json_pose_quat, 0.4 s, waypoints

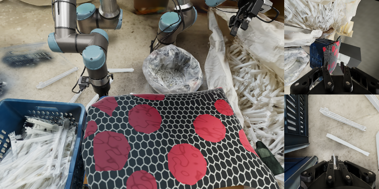R 481 -34 66, -1 4 -100, -100 -7 1, 10. L 318 462 423, 89 -29 -36, 42 22 88, 49. Camera 924 147 842, -55 -1 -84, -11 99 6
{"right": {"position": [0.481, -0.034, 0.066], "rotation": [0.010, -0.730, 0.683, 0.015], "gripper": 0.010}, "left": {"position": [0.318, 0.462, 0.423], "rotation": [0.508, 0.572, 0.593, 0.250], "gripper": 0.049}}

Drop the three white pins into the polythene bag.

{"right": {"position": [0.401, 0.075, 0.208], "rotation": [0.013, -0.706, 0.708, 0.012], "gripper": 0.000}}
